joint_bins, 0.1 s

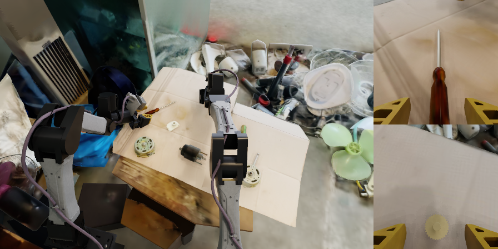R joints 14 157 134 -21 1 -1, 666 -69 24, 70 16 -69, 23 -97 1, 51. L joints 7 129 64 29 46 29, 510 178 27, 66 -63 -41, -71 -71 -4, 47. Camera 10 -113 811, 52 12 -85, 23 -97 0

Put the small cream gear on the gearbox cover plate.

128 128 128 128 128 128 137 129 120 124 126 125 127 128
